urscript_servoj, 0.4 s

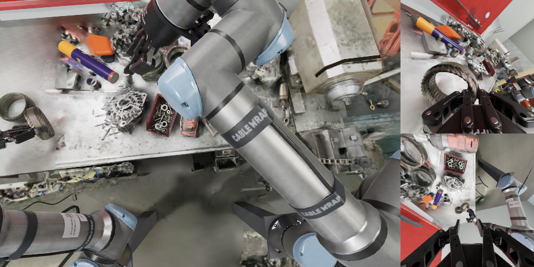R joints -48 -110 -59 -75 122 -212, 530 132 483, -8 64 -76, -98 9 18, 48. L joints -30 -115 -100 -105 45 101, 492 553 130, 33 -82 -46, -50 -57 66, 17. Camera 260 20 922, 20 -6 -98, -9 -99 5
servoj([-0.8456, -1.9161, -1.0365, -1.3117, 2.1332, -3.7041]) # right
rq_move(114) # right
servoj([-0.5308, -2.0131, -1.7381, -1.8270, 0.7913, 1.7708]) # left
rq_move(206) # left

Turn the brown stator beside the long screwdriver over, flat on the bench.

rq_move(116) # right
servoj([-0.4514, -2.2161, -1.6240, -2.1740, 0.7188, 2.1828]) # left
rq_move(254) # left
